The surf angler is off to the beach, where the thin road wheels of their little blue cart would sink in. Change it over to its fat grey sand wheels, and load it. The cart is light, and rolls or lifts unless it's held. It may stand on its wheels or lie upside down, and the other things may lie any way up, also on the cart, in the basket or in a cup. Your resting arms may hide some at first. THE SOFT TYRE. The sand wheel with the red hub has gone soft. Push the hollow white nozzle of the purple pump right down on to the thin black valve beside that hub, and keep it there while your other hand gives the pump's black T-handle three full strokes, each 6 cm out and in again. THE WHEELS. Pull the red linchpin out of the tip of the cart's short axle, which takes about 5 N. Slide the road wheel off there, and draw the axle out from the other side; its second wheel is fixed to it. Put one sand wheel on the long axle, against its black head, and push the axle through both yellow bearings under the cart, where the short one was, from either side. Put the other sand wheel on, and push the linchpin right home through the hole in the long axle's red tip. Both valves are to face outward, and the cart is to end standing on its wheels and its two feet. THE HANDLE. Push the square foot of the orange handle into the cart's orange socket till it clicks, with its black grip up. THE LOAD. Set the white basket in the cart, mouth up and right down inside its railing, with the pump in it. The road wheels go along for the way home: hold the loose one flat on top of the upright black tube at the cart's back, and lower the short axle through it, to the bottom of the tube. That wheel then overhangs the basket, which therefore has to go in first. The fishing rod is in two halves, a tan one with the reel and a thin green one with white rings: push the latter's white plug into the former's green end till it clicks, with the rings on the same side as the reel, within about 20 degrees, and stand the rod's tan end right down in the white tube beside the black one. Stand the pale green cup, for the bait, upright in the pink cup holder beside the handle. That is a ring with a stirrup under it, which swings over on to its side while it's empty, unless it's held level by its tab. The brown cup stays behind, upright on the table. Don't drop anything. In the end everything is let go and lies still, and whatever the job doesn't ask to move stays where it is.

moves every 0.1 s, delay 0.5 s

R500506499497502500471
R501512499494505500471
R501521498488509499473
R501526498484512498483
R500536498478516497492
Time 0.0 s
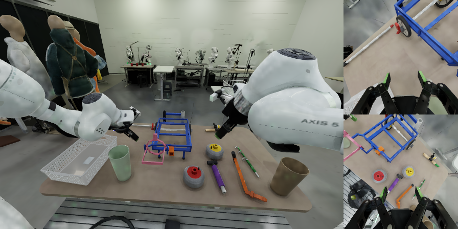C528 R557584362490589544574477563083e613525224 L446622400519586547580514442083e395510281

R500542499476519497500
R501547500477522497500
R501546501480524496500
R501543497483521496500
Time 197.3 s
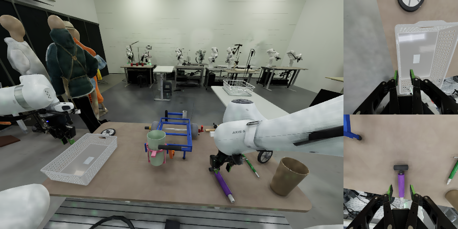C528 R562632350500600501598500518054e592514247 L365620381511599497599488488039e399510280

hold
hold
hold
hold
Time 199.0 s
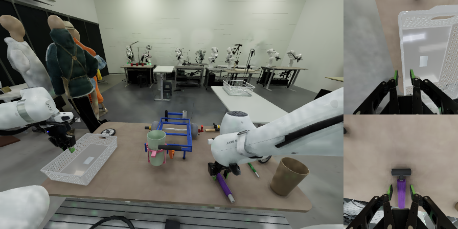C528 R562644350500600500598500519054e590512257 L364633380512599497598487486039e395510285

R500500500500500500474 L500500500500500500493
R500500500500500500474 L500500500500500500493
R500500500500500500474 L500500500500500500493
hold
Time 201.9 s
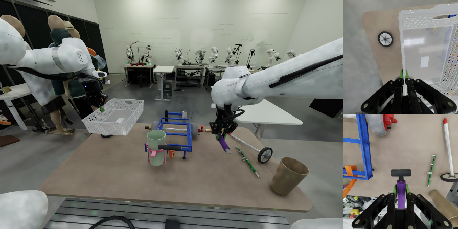C528 R566606382500600500600500504026e591510268 L407584411513599500599487490007e398510292

L565499510499499501493
L565505510
L561516507
L558523506
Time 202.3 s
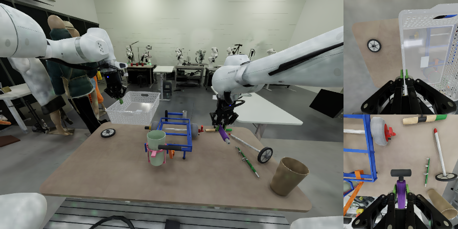C528 R567598387500600500600500501026e591510271 L433575418513599500599487491007e399512301

L543531503
L533533502500499499493
L519533501
L515532500
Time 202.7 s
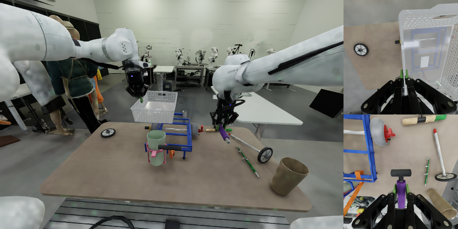C528 R567598388500600500600500501026e591510272 L461576421512599499599488492007e403516313

L509525499
L505518500e504500499
L501506501e503499497
hold
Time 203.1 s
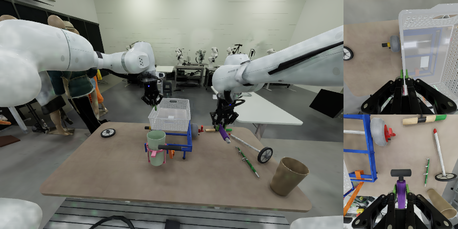C528 R567598387500600500600500501026e591510272 L478589422512599499599488493007e407520320

L500497499
hold
hold
hold
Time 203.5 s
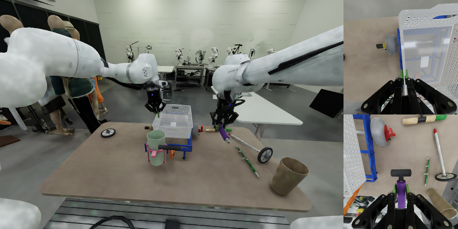C528 R567598387500600500600500501026e591510272 L482599421512599499599488493007e408521322

hold
hold
hold
hold
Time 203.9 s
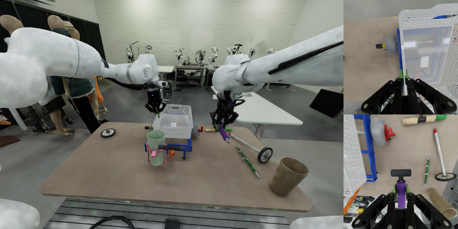C528 R567598387500600500600500501026e591510272 L482599421512599499599488493007e408521321

L501503498
L501506495501500500493
L501507494
L500506494
L500507498
L500509500
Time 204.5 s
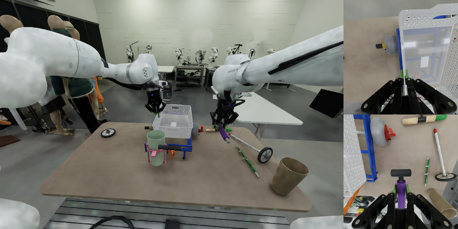C528 R567598387500600500600500501026e591510272 L482599421513599499599487493007e408521321

L500511501
L501511501
L501514502
L501516502
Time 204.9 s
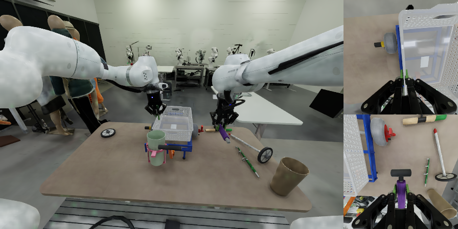C528 R567598387500600500600500501026e591510272 L482602419513599500599487493007e408520319

L500517502
L500516501
L500512501
L500510502
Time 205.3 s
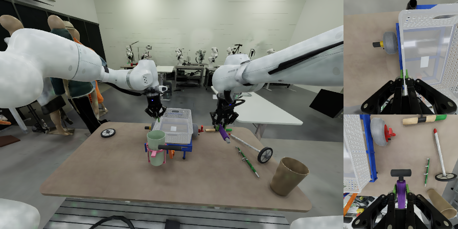C528 R567598387500600500600500501026e591510272 L482606419513599500599487493007e408520320

L501505502
L501502502
hold
hold
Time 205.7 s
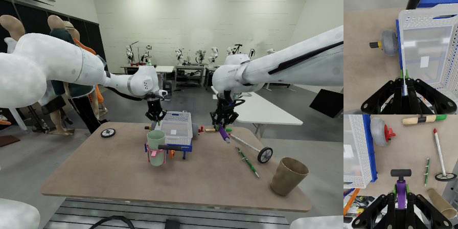C528 R567598387500600500600500501026e591510272 L482612418513599500599487493007e408521321

hold
hold
hold
L500501501500500501524
